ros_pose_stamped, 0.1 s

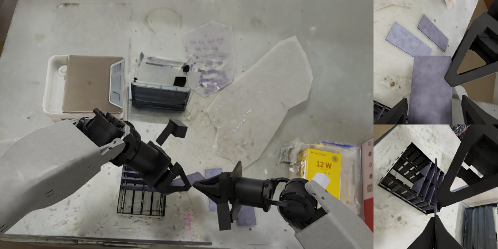R 461 -59 129, 31 82 -48, 72 12 68, 1. L 476 -17 128, -32 -71 -63, -68 -29 67, 58. Camera 314 79 840, 37 -17 -91, -12 -98 13
right_pose: {position: {x: 0.4614, y: -0.0589, z: 0.1293}, orientation: {x: -0.432, y: -0.744, z: -0.503, w: 0.081}}
right_gripper: {position: 0.0013}
left_pose: {position: {x: 0.4764, y: -0.0171, z: 0.1278}, orientation: {x: 0.803, y: -0.413, z: 0.019, w: 0.430}}
left_gripper: {position: 0.0577}

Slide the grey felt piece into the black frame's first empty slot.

right_pose: {position: {x: 0.4680, y: -0.0645, z: 0.1288}, orientation: {x: -0.466, y: -0.748, z: -0.457, w: 0.120}}
right_gripper: {position: 0.0000}
left_pose: {position: {x: 0.4745, y: 0.0143, z: 0.1336}, orientation: {x: 0.804, y: -0.420, z: 0.082, w: 0.412}}
left_gripper: {position: 0.0584}
